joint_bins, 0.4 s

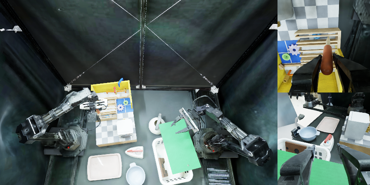R joints -59 -31 55 79 82 -113, 35 -194 268, -48 84 -24, 87 50 1, 40. L joints 36 -18 15 -3 96 116, 146 264 258, -7 0 -100, -14 99 0, 20. Camera -218 11 1244, 44 0 -90, 2 -100 0

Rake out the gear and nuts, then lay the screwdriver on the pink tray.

128 128 128 128 128 128 168 128 128 134 128 122 128 0
